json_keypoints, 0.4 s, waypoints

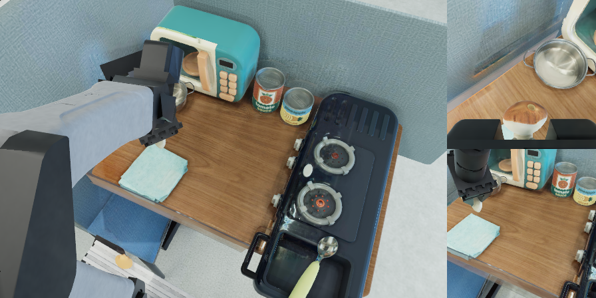R 305 118 64, 36 48 -80, 80 -60 0, 13. Camera 37 -150 607, 47 21 -86, 41 -91 0
{"arm": {"points": [262.2, 60.7, 160.3, 292.1, 127.9, 64.2, 318.3, 108.4, 64.2]}}

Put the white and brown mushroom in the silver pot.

{"arm": {"points": [301.1, 124.8, 164.0, 363.1, 163.7, 68.0, 372.8, 139.4, 68.0]}}
